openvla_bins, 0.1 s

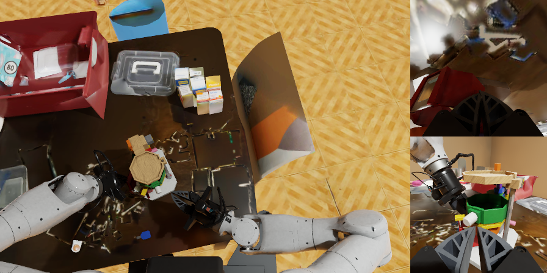R -91 191 1052, -85 -39 36, 50 -81 31, 4. L -283 150 1165, 37 -3 93, -71 -66 26, 3. Camera 1194, -1 -38 -92

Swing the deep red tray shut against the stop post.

128 128 128 128 128 128 9 131 131 127 129 123 115 8
